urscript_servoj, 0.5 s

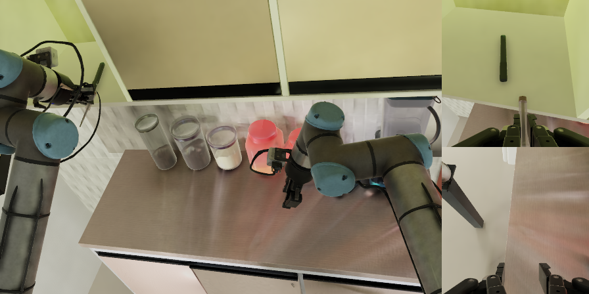R joints 103 -87 85 -91 -69 99, 458 -37 307, -4 35 -93, 100 9 -1, 46. L joints 77 -97 61 -89 -76 -199, 524 463 618, 61 11 -79, 18 -98 1, 12. Camera -128 -186 1160, 64 31 -71, 21 -95 -23
servoj([1.8042, -1.5189, 1.4854, -1.5852, -1.2083, 1.7283]) # right
rq_move(122) # right
servoj([1.3430, -1.7014, 1.0617, -1.5556, -1.3243, -3.4708]) # left
rq_move(220) # left

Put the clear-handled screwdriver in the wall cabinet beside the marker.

rq_move(121) # right
servoj([1.6054, -1.2355, 0.5366, -1.5271, -1.3735, -3.3913]) # left
rq_move(254) # left
